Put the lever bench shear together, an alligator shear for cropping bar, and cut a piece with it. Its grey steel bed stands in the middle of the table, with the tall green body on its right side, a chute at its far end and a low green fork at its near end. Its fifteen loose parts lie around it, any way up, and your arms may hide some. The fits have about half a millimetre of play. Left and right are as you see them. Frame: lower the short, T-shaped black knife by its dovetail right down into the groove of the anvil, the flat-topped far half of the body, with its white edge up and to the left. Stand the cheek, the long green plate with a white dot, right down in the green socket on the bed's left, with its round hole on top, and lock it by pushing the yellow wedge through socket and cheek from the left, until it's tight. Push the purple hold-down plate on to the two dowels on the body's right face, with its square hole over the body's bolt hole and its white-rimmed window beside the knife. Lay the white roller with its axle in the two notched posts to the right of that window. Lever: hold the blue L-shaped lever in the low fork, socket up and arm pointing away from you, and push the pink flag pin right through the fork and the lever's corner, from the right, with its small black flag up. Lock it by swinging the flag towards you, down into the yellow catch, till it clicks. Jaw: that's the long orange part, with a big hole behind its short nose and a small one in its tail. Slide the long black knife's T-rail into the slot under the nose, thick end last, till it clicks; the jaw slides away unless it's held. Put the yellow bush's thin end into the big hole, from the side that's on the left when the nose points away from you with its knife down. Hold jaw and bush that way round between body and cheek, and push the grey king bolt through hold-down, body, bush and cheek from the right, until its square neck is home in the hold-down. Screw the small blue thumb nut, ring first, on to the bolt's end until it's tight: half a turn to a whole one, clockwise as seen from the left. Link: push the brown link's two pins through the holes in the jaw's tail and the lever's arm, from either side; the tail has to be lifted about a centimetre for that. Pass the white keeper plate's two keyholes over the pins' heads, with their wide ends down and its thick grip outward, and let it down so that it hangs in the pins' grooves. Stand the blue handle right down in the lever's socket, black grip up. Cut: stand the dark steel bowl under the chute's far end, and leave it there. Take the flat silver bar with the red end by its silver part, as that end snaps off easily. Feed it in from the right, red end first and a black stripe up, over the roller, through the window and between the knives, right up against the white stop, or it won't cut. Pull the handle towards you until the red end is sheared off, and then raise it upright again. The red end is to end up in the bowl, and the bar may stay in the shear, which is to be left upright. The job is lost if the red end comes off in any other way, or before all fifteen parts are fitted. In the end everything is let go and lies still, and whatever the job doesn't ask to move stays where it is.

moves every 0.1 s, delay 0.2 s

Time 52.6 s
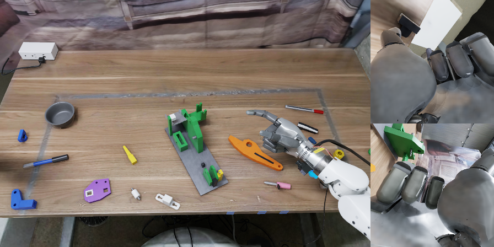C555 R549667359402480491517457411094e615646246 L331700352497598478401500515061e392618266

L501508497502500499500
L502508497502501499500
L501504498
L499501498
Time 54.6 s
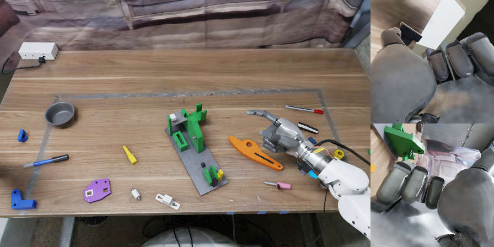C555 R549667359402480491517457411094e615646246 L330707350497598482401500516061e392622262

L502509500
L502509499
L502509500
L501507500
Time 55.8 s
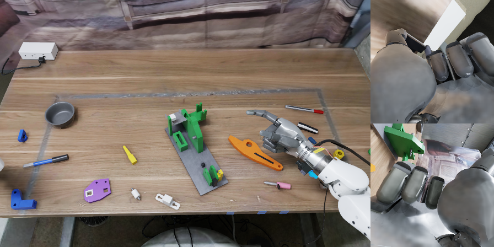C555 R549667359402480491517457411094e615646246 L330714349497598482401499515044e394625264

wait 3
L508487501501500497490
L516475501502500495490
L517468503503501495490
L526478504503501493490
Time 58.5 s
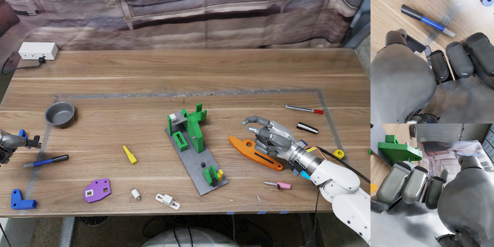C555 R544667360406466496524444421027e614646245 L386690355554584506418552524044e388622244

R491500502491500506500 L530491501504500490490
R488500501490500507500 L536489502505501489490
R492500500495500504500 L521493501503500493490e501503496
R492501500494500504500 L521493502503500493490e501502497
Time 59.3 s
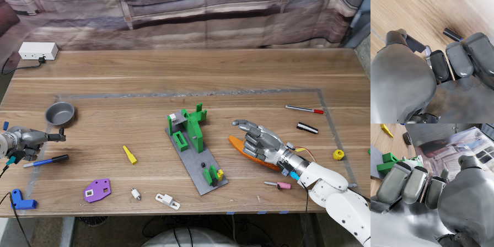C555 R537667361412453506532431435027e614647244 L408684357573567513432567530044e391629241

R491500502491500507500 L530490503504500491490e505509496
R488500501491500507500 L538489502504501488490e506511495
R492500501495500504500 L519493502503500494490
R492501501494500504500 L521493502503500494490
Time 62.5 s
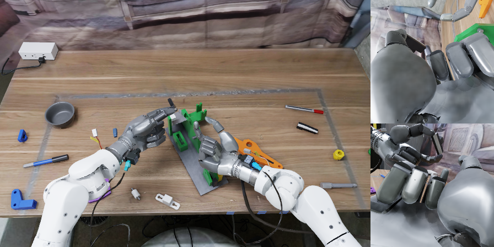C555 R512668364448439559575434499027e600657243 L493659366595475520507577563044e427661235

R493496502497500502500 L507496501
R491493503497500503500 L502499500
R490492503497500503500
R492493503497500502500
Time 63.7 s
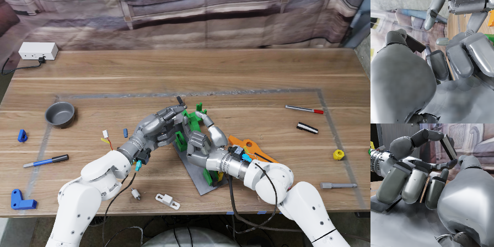C555 R505664366453443567581442507027e595659244 L499657366593469519512575565044e431662235

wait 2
R491489505500499498500
R483478509499498497500
R484475508
R490483505
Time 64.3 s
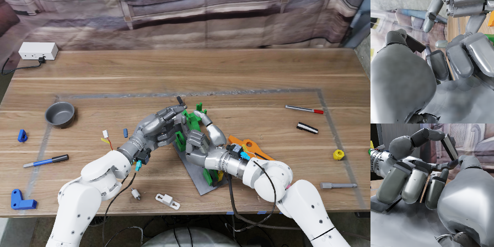C555 R503662367451445568579440509027e594659245 L499657366593469519512575565044e431662235

R496495502501499500472
R498498500501499500472
R500500500500500500493
R500500500500500500493
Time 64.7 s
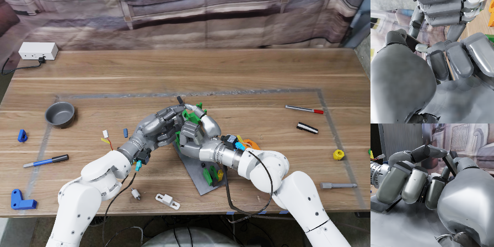C555 R500657369450445567579440509009e593660249 L499657366593469519512575565044e431662235

R500500500500500500493
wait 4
L500500500499500501522
L500500500500500500522
L500500500500501500517
hold
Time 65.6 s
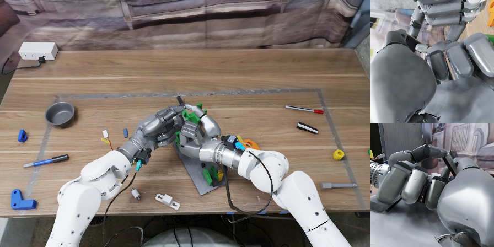C555 R500657369450445567579440509009e593660249 L499657366593470519512576564051e431662235

hold
L500498501
hold
hold
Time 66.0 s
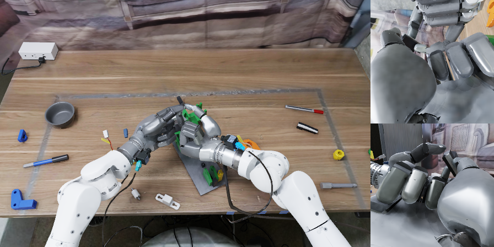C555 R499657369450445567579440509009e593660249 L499658366593470519512576564060e431662236

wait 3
L493502499
L487504498
L475510497
L467513495
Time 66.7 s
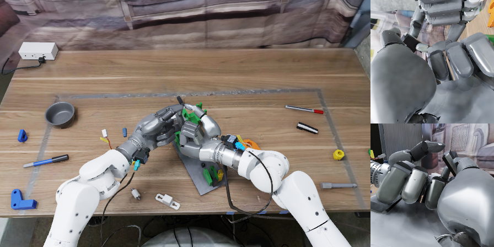C555 R500657369450445567579440509009e593660249 L498657366593469518513575564060e430662235

L475511497
L475509495501496497500
L470507491504495493500
L467512490503495493500
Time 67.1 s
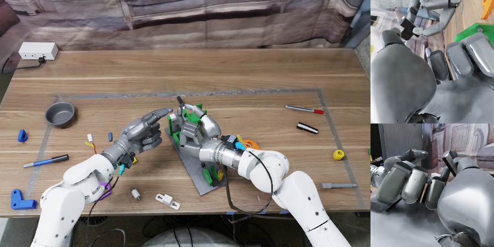C555 R500657369450445567579440509009e593660249 L488660364593468518513575565060e426660232

R500500501501497494493 L467512490502495493500
R500499503503495489493 L465510490503494492500
R501497505504495489493 L466511491502494493500
R500497505504494489493 L466511491502494493500
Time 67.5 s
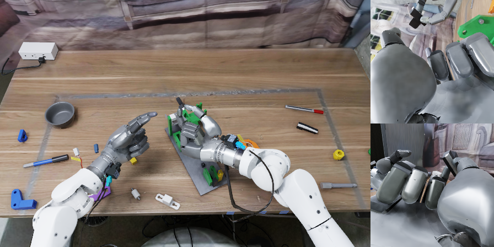C555 R499657369445447565576435511009e594659250 L475661360588458521516569571060e426660224

R500500504503494488493 L465509490503494493500
R501500505503495489493 L467510491503495493500
R500500505503494489493 L467511491503495493500
R500502505503493488493 L465510491503494492500
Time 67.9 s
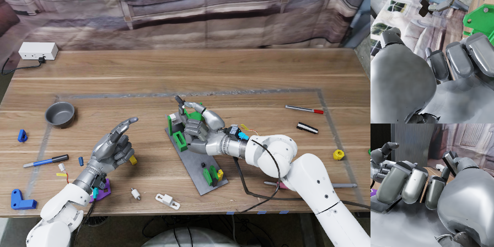C555 R500656370433453557564424512009e598655258 L462664356582448525517563576060e428660219

R501501506503494488493 L467510491502494493500
R500501506504494487493 L481508495501496496500
R500501506505492484493 L494505498
R501502507505491483493 L500502499
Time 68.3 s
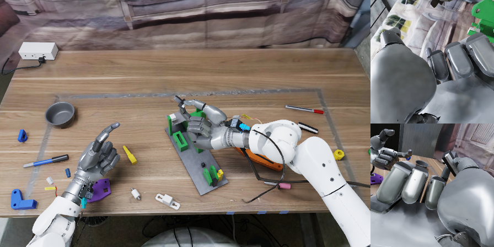C555 R500657372421462548549414513009e601651266 L450666352575439527518557580060e430660217

R501501508505491483493
R501502508505492482493e510473532
R501502508505492482493e510470532
R500502507505491483493
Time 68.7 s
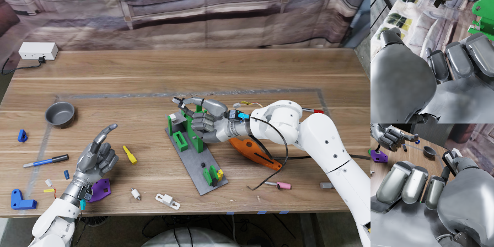C555 R500658374409479535526404511009e603644277 L449667352574439528517557580060e431660217

R499503506504491483493
R501504508505491482493
R499502507505491483493e500467530
R500503507505492483493e501464529
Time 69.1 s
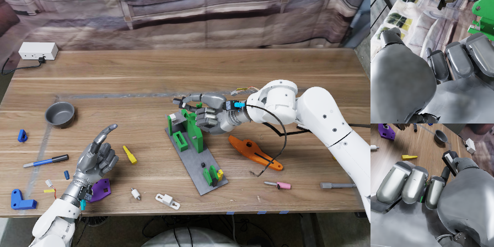C555 R500660376403498524504400506009e605635287 L449667352574439528517557580060e431660216

R501505507505491482494
R500506506505491482494
R500505507505492482494
R501505507505491482494e489466524
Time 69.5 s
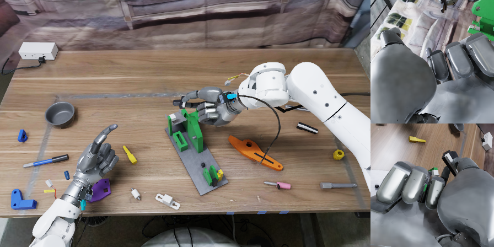C555 R500662378403522511477403496009e602622299 L449667352574439528517557580060e431660216

R501505508504491483494e489463524
R504506508505492482494
R502508507505492482494
R501508506505491482494e480471518
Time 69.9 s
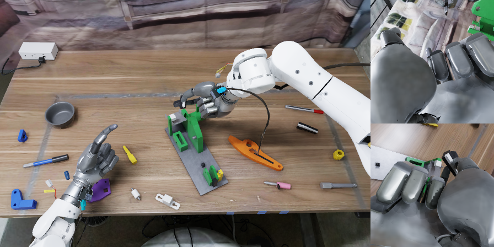C555 R500664380410544502456412484009e596611307 L449667352574439528517557580060e431660216

R502507507505491482494e479469517
R504507508505491482494
R503509507505492482494
R503509507505492482494
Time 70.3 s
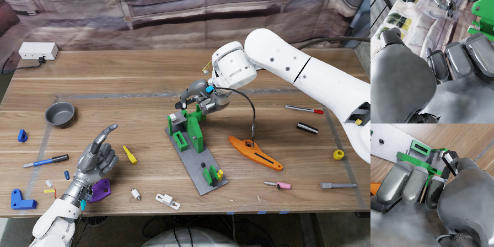C555 R500667383424565495439426471009e587601314 L449667352574439528517557580060e431660216

R504509507505492482494e471474510
R504509508505492482494e469474508
R506509509505492481494
R506510508505492481494
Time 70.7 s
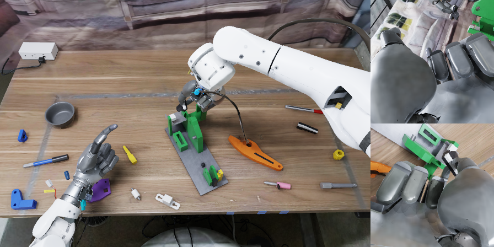C555 R499670384439579493429442459009e578594317 L449667352574439528517557580060e431660216

R504510507505492482494
R503510506505492483494e464485500
R503510506504492483494e463484498
R508509510506492481494
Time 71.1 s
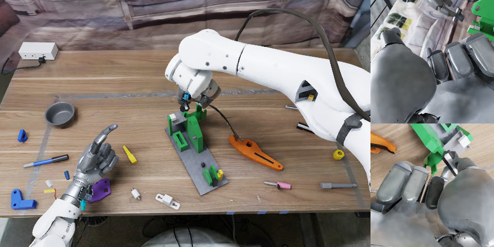C555 R499674387465593494424467444009e562589318 L449667352574439528517557580060e431660216

R509511510506493481494
R505514505503495487494
R504514503502497493494e479497494
R505512503501498495494e485494495
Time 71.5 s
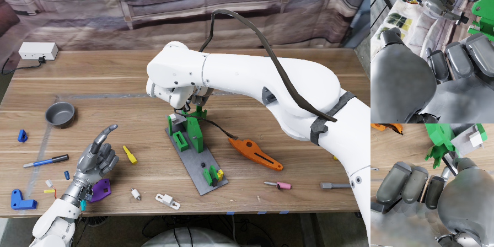C555 R500678389488599499426490434009e548587316 L449667352574439528517557580060e431660216

R507506507503498494494
R506505506503499495494
R502507503501499497494
R501509501501499497494e488501496
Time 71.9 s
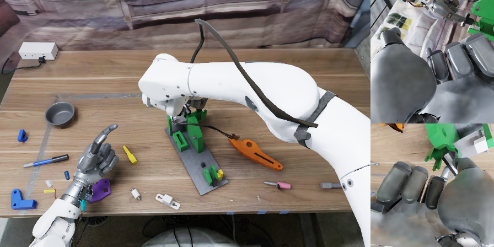C555 R500682390494600500428496431009e542586314 L449667352574439528517557580060e431660216

R503508502501499497494e488500495
R504502504501499497494
R505498506
R502498503
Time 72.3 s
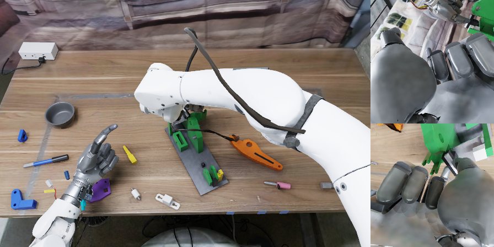C555 R500686389498600500429499430009e538587312 L449667352574439528517557580060e431660216

R502499502
R501499502
R501499501
hold
hold
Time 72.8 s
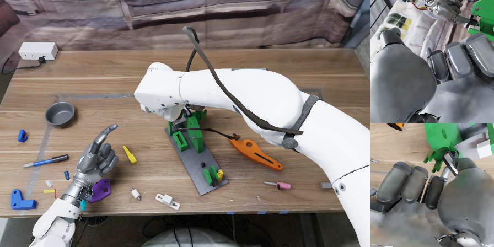C555 R501686390499600501429500430009e537588312 L449667352574439528517557580060e431660216

hold
hold
R501501502500505499494
R501502503500509499494
R499503501500507500494
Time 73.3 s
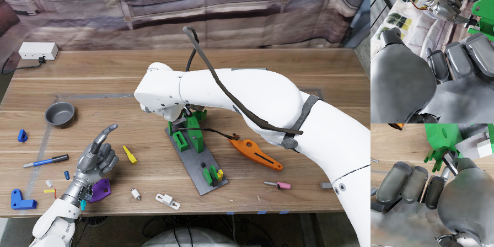C555 R501686391500600501428501431009e536588312 L449667352574439528517557580060e431660216

R502502501
R502501501
hold
R499502499
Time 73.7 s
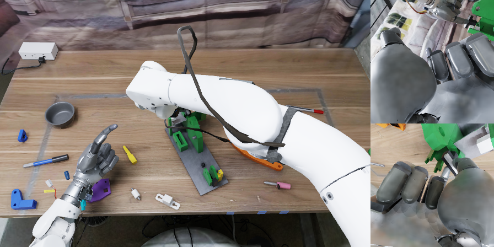C555 R501686391500600502423501436008e530592308 L449667352574439528517557580060e431660216

R500502499
hold
hold
hold
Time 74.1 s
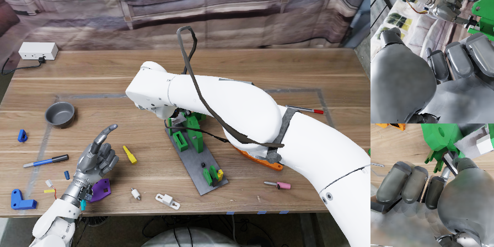C555 R501686391500600501423501436008e530592308 L449667352574439528517557580060e431660216

hold
R499501499499500499494
R498502499498501499494
hold
R502500501
R503499501
hold
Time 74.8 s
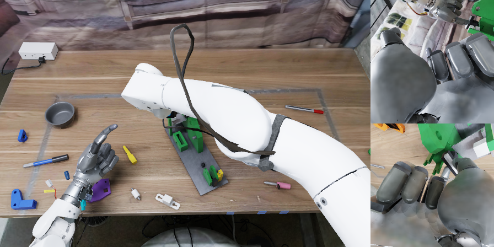C555 R500687391501600500423500436008e527594306 L449667352574439528517557580060e431660216

hold
hold
hold
hold
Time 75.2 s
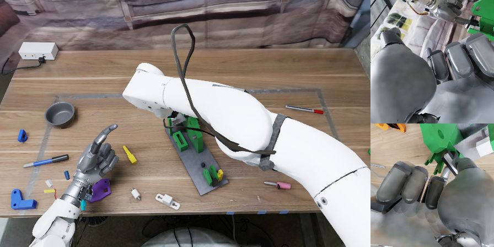C555 R501687391501600500423501437008e527594306 L449667352574439528517557580060e431660216

hold
R500500501
R500502502
R500505502
R500509500
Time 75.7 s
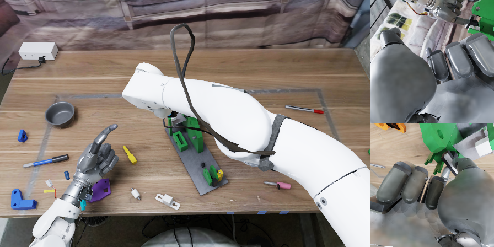C555 R500687391501600500423501437008e527594306 L449667352574439528517557580060e431660216

R500508499
R500508499
R500500500
R500500500
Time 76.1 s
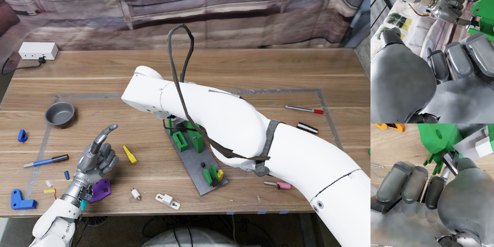C555 R500688391501600500423501437008e526596305 L449667352574439528517557580060e431660216

hold
hold
hold
R500501500501501501494
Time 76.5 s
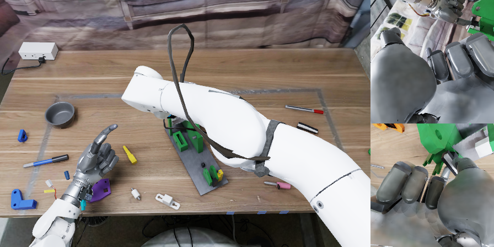C555 R500688391501600500423501437008e526596305 L449667352574439528517557580060e431660216

R501502499502502502494
R501505499
R500507500
R500505500
R500506499
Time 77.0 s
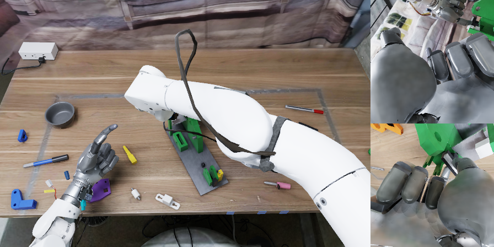C555 R500689391499600501422500438008e528596306 L449667352574439528517557580060e431660216

R500507500
R500506500
R500506500
R500507500
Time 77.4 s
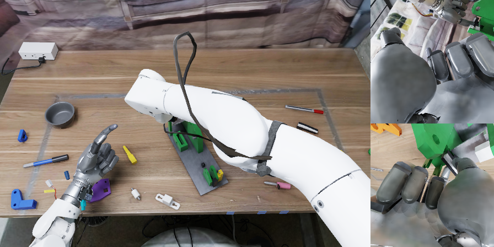C555 R500691391499600501422500438008e526598305 L449667352574439528517557580060e431660216

R500506500
R500500500
hold
hold
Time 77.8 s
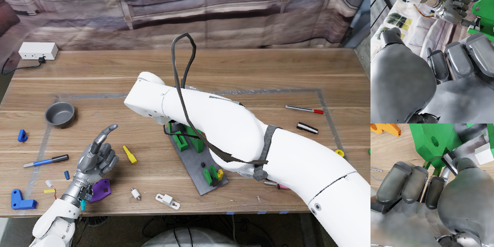C555 R500692391500600501422501438008e525599304 L449667352574439528517557580060e431660216

hold
hold
R500500500500500500523
R500500500500500500523
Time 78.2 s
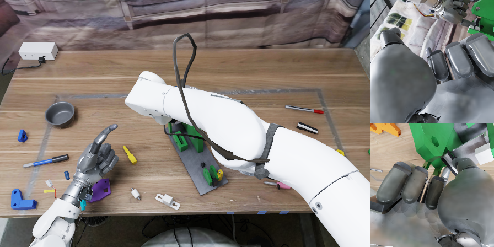C555 R500692391499600501422500438008e526599304 L449667352574439528517557580060e431660216

R500500500500500500514
hold
hold
hold
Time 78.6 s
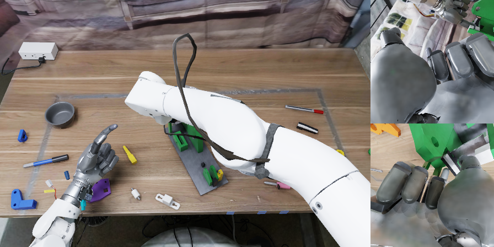C555 R500692391499600501422500438026e526599305 L449667352574439528517557580060e431660216

hold
R500494500
R500488500
R500476501
R499468500
R502480515504500507531
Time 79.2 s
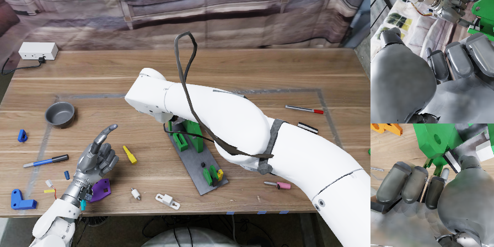C555 R501689391500600501421500438026e529596306 L449667352574439528517557580060e431660216

R505496528509501514531
R514505530510502514514
R513506525508501513500
R511505520506500510500
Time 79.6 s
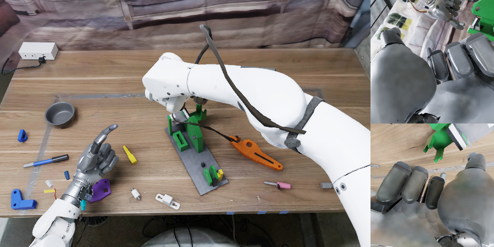C555 R504683400488599510420496440055e540589313 L449667352574439528517557580060e431660216

R518503520507501507500
R521503520508500507500
R528504521509501506500
R517504512505500504500
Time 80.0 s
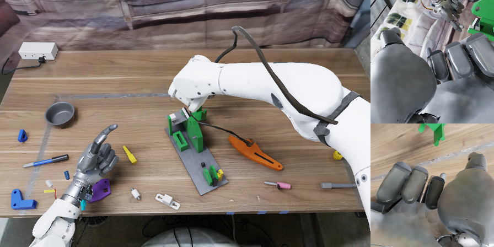C555 R509684410474594521421491440056e554589317 L449667352574439528517557580060e431660216

R517504509504500503500
R523501513507500503500
R535501516508500503500
R521503508504500502500
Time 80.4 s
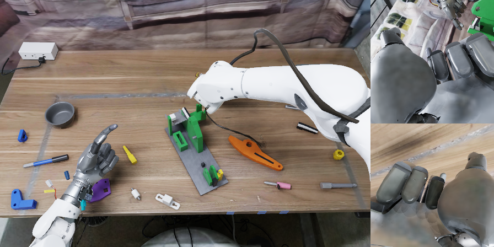C555 R518684417468590530421492439056e564590318 L449667352574439528517557580060e431660216

R521502506504500501500
R525499509506499501500
R538500511507499500500
R523501505504499500500
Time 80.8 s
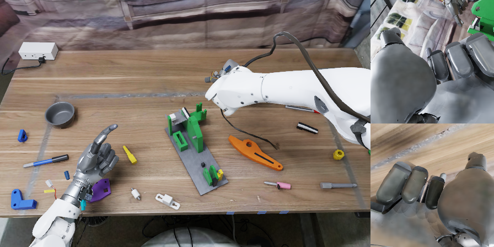C555 R528683423465586538421495439056e573591318 L449667352574439528517557580060e431660216

R522501502504499500500
R526497505506498499500
R539497507507499498500
R524499504504499499500
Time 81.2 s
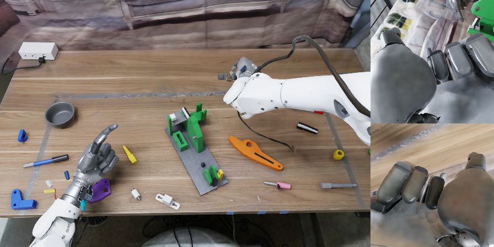C555 R539682426464582544422499437056e581592317 L449667352574439528517557580060e431660216

R524499501504499498500
R528496501506497497500
R539496501506498496500
R525499500503499498500
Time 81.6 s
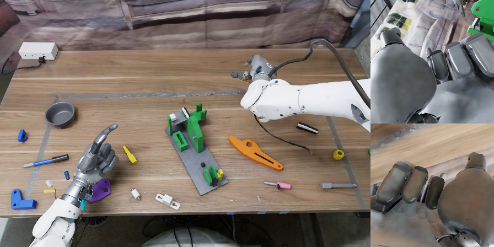C555 R550680429464579550424506436056e588593315 L449667352574439528517557580060e431660216

R523498499503498497500
R528496498505496495500
R540497497505497494500
R525500497503498497500e516505490
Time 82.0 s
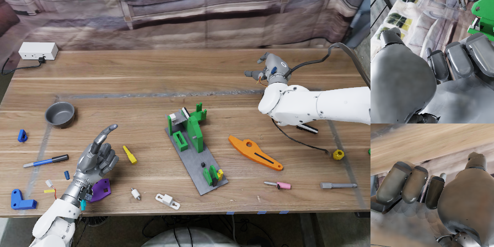C555 R561679429466577554426514434056e595593312 L449667352574439528517557580060e431660216

R523499495503497496500e517505489
R527499492503496494500
R537500490503496493500
R524500494502497495500
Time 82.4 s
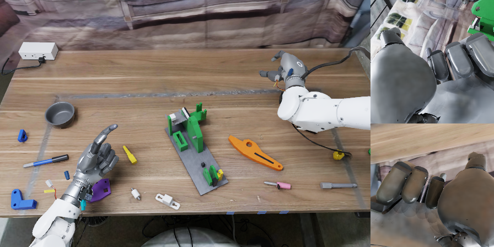C555 R573677429469575558431523432056e602593308 L449667352574439528517557580060e431660216

R524501493502496494500
R528499490502494491500e518503485
R541501486502495489500e521503481
R524502491501498494500
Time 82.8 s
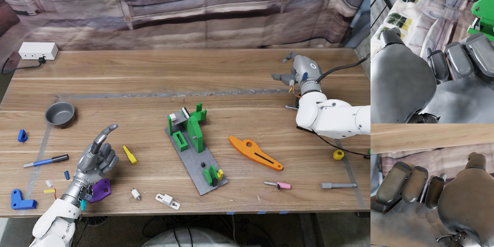C555 R582677426471575559437531429056e607593305 L449667352574439528517557580060e431660216

R519504489500496494500
R525503485500493490500
R534505483500494489500
R532506482499494488500e515501483
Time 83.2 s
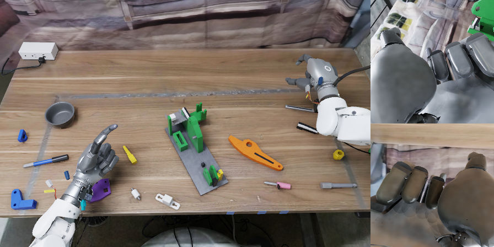C555 R594677422476577559448541425056e614593299 L449667352574439528517557580060e431660216

R531507481498493487500e515501482
R527506484498495491500
R524507483497494490500
R526509480497493488500
